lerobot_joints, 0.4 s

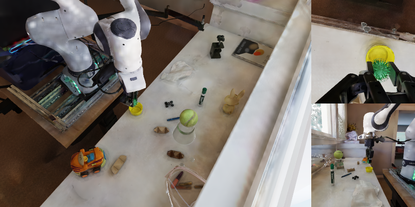R joints -34 -28 36 -167 24 140 -31, 321 -22 90, -3 0 -100, -19 98 0, 31. Camera 665 -355 745, -33 47 -82, 82 57 0
{"j1.pos": -33.9, "j2.pos": -27.9, "j3.pos": 35.6, "j4.pos": -166.7, "j5.pos": 23.8, "j6.pos": 139.7, "j7.pos": -30.5, "grip.pos": 35}

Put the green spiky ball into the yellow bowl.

{"j1.pos": -31.9, "j2.pos": -23.6, "j3.pos": 36.6, "j4.pos": -168.8, "j5.pos": 25.0, "j6.pos": 147.7, "j7.pos": -33.6, "grip.pos": 0}
